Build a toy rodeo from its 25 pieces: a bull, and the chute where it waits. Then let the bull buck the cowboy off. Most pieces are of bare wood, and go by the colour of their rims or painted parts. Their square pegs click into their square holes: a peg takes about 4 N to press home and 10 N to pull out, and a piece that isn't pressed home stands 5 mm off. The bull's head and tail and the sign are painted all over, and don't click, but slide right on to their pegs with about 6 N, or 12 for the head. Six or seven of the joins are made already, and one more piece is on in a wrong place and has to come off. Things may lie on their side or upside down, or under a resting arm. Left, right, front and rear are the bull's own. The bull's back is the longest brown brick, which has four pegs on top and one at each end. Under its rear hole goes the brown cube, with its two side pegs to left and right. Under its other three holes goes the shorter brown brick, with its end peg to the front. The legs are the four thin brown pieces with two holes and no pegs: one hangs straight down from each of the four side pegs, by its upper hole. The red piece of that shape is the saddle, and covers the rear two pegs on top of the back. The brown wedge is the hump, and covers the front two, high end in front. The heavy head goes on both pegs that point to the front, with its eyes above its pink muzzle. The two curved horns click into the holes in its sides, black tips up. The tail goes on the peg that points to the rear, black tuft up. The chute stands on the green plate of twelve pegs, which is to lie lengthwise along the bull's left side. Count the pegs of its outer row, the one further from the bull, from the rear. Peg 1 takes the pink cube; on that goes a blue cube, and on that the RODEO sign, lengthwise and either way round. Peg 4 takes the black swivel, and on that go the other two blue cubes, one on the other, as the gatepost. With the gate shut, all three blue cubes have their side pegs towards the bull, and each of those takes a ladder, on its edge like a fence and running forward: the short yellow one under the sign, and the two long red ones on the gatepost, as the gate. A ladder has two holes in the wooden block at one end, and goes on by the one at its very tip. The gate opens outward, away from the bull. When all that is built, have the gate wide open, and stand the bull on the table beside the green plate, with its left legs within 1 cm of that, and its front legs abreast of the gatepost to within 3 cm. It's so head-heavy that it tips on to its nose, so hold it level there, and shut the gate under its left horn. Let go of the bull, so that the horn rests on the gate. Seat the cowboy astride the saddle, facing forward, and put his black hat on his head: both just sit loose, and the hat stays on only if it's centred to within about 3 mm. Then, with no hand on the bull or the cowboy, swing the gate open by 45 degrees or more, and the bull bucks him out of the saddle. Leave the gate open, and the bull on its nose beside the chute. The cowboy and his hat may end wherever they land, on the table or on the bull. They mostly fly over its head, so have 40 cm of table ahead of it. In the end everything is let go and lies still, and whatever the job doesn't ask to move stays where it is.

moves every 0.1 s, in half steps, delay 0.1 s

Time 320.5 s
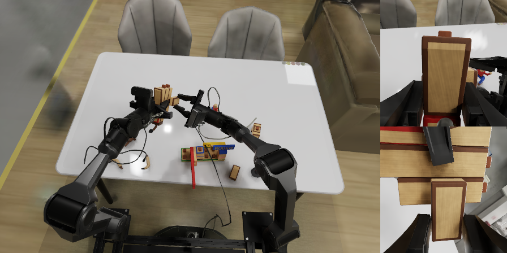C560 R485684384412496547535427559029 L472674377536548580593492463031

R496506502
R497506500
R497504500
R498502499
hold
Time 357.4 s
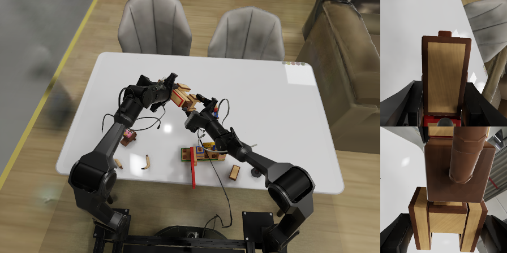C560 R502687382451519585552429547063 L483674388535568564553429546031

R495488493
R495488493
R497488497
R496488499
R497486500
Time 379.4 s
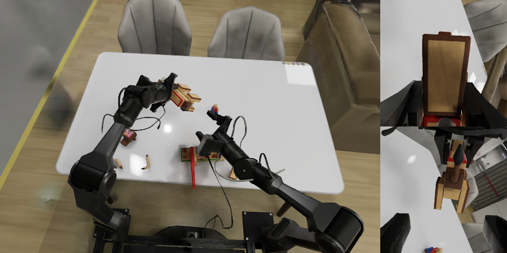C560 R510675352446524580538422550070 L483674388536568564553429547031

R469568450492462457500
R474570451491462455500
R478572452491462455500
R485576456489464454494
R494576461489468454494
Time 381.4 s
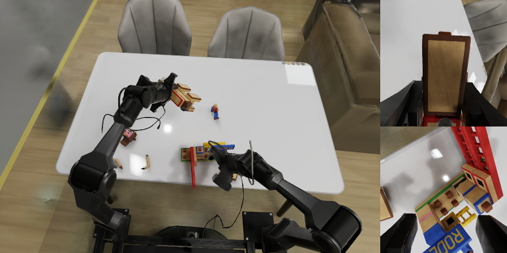C560 R527710331474590536419460543056 L483674388536568564553429547031

R601556481477490438500
R601560484477492441500
R594562486476494445500
R577556484477498456500
R559562480478500468500
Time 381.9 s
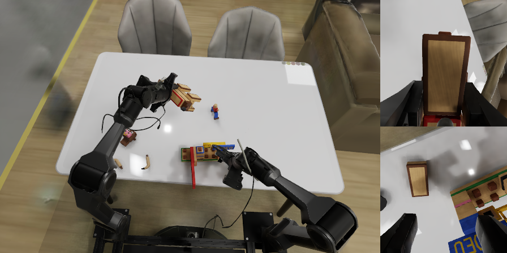C560 R540715332498594533409484539056 L483674388536568564553429547031

R548566478478500473500
R541568480480502477500
R536562483482502482500
R534556482482502482500
R534552479482502482500
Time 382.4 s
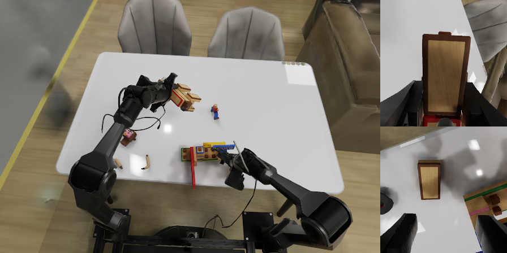C560 R544721333503595532408490538056 L483674388536568564553429547031

R534550479482502482500
R534550479482504484500
R534550479482504484500
R534544476480504483500
R535538475482502482500
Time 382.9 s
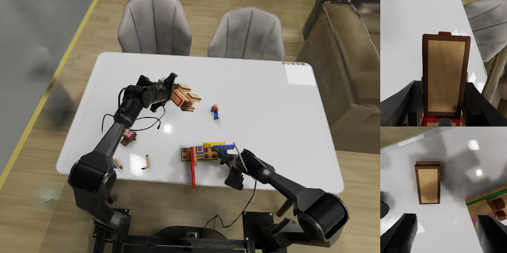C560 R544725334502595532408490538056 L483674388536568564553429547031

R533534473482502482500
R533532473482502482500
R533532473482504482500
R533532473482504482500
R531526474483504486500
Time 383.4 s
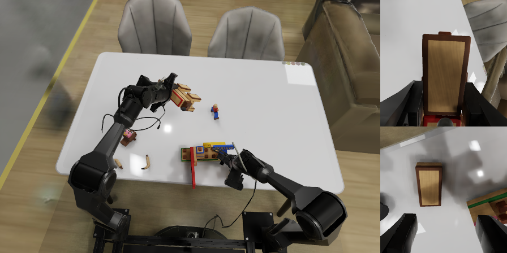C560 R544726334504595530408492538056 L483674388536568564553429547031

R525518480486502488500
R517510486491502492500
R508504491495500496500
R502502494
hold
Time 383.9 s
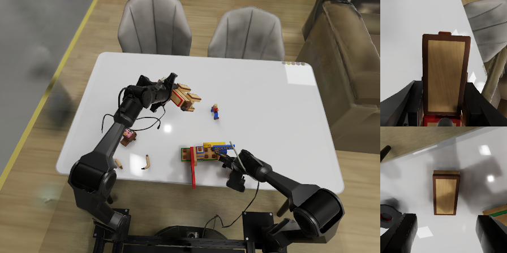C560 R548729332509596525408499540056 L483674388536568564553429547031

hold
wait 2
R500518503
R500534506
R501536508500502500500
R498534514
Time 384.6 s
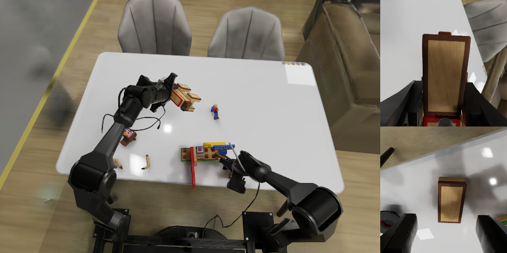C560 R549733331511597522408501539056 L483674388536568564553429547031

R500528516
R501526514
R500518513
R499516510
R499514510
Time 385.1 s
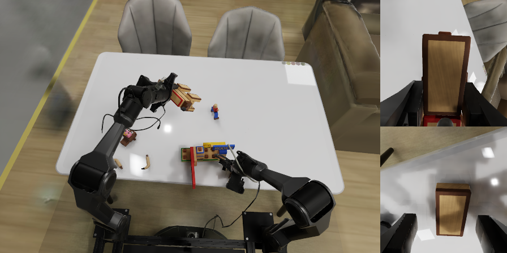C560 R549737332511597522408502539056 L483674388536568564553429547031

R499516510
R501518511
R499516510
R499510510
R498504509
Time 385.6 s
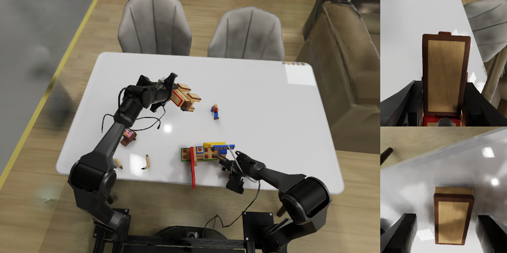C560 R549740333511597523408501539056 L483674388536568564553429547031

R499504504
R499504504
R499504504502500501460
R500504503502500501460
R503504500500500500460
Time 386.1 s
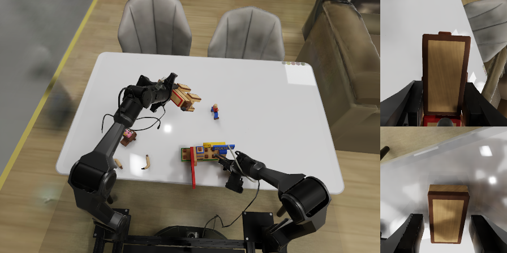C560 R548740334509596525408499539030 L483674388536568564553429547031

R504502498498500499470
R504502498498500499470
R504502498498500499470
R504502498
R504502498
R504502498
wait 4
R500502497 L501504493504508514490
R498500499 L502508486508518525490
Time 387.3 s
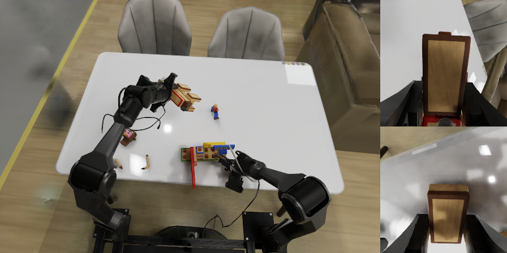C560 R549740334509596525408499540030 L483674388536568564553429546031

L501510480511526536490
L502514476512530542490
L501516474510530543490
L500518476509530545490
L495518478509530545490
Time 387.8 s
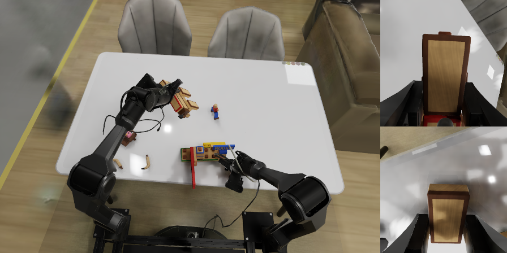C560 R549740334509596525408499540030 L483674384532571563574440530031

L495518478511530546490
L494520479511530546490
L493520481511530546490
L490520481511530546490
L489520482509530548490
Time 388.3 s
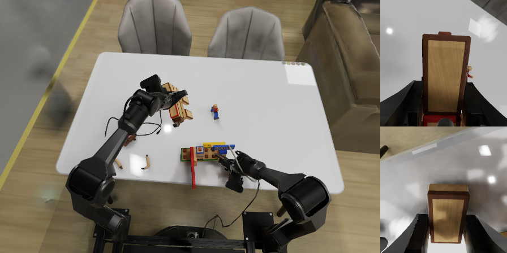C560 R549740334509596525408499539030 L483676379525574563592462507031

L489520482509530548490
L487520484509530548490
L485520484511530549490
L485520484509530550490
L483518486509530550490
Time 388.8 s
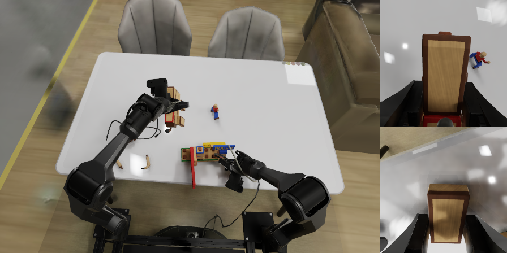C560 R549740334510597524408499539030 L482677376520575563598485487031

L482518487509528550490
L481518489509528550490
L479520487510528553490
L478520489510528553490
L477518490510528553490
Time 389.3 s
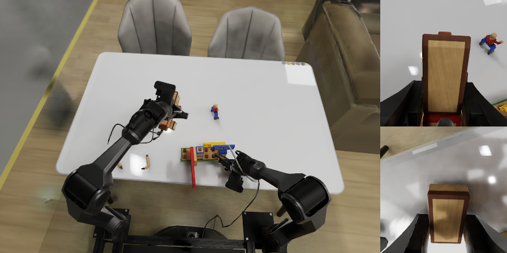C560 R549740334510597524408499539030 L481678373513575565594512467031

L477516493510528553490
L477516493510528556490
R500484500 L477516493510528556490
R500468500 L477516493510528556490
R496450502506500505490 L475516495510526556490
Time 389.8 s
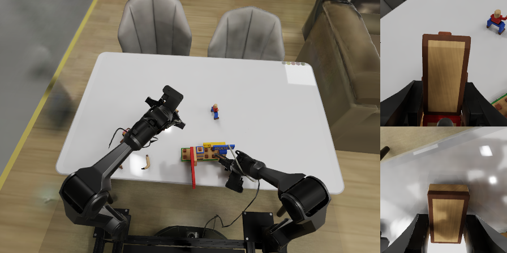C560 R549740334511597523408501540030 L480679371507572569578539451031

R487434510512498510490 L475516495510526556490
R472422518527498523490 L474514496510526559490
R463416518536498531490 L474514496510526559490
R459418517541498538490 L476512498510526559490
R453422515543500542490 L474512499512526560490
